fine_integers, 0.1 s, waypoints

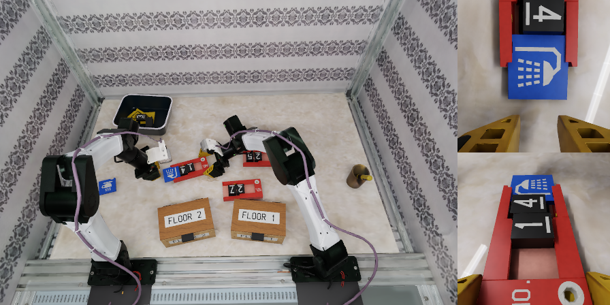R 373 73 16, -25 87 -43, 96 28 0, 70. L 327 233 52, 10 -37 -93, -96 -28 1, 24. Camera -167 -41 893, 56 2 -83, -1 -100 -3
37267,7289,1551,-12701,-16925,-8023,6996,32744,23348,5172,22989,-17133,4430,2427

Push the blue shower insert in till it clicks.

37283,7292,1552,-12666,-16887,-8044,5882,32946,23546,4972,23093,-17107,4413,2403
